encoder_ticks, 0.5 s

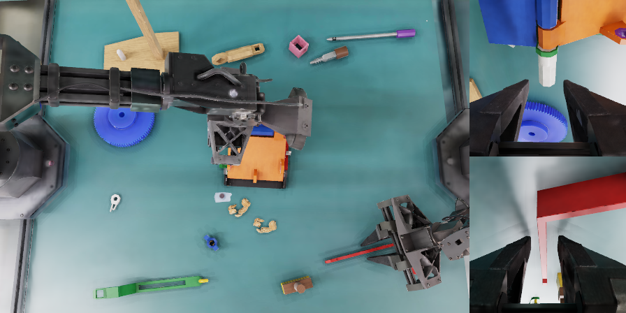R joints 44 -3 65 -85 11 -68, -159 -223 15, -16 50 -85, -97 -25 3, 21. L joints 3 26 -3 9 81 5, 58 49 102, 12 23 -97, -99 6 -11, 26. Camera -156 -7 792, 22 4 -97, 0 -100 -5
2546,2018,2783,1076,2169,1269,21,2087,2344,2016,2153,2967,2108,26

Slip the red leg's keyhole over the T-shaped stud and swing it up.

2538,2016,2775,1082,2168,1265,21,2087,2344,2016,2153,2967,2108,26
